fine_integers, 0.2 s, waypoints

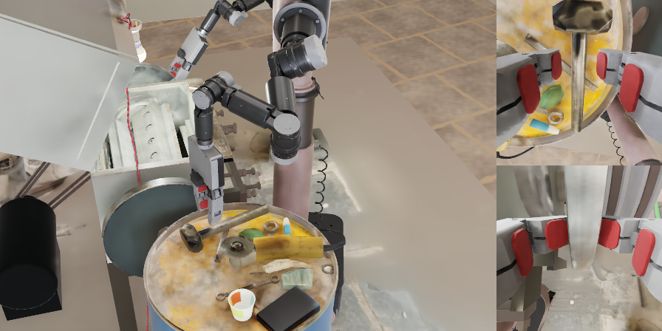R 566 -323 -1, 53 20 -82, 35 -94 0, 16. L 235 607 99, 0 -1 -100, 58 -81 0, 55. Base. Head 14 58. Camera -48 1996 1378, 9 -79 -61, -99 -11 0
56564,-32253,-74,-28541,-5089,-8880,1590,23509,60688,9924,29850,9610,-52,5503,0,0,0,2464,10117

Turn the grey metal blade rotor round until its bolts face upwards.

57133,-32069,799,-28596,-5111,-8679,1420,23512,60687,9924,29854,9582,-50,5481,-6,-2,-1,2440,10138
